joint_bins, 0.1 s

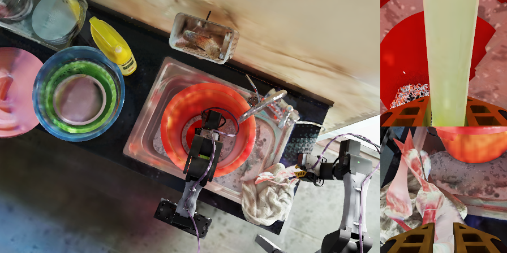R joints 7 115 97 -85 -46 -94, 323 -69 335, -25 69 -68, 97 18 -18, 12. L joints 6 130 57 -9 -2 -16, 345 274 49, 12 5 -99, 37 -93 -1, 21. Camera 141 263 1675, 13 5 -99, 40 -92 0

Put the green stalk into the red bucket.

128 128 128 128 128 128 0 128 128 129 125 128 127 141
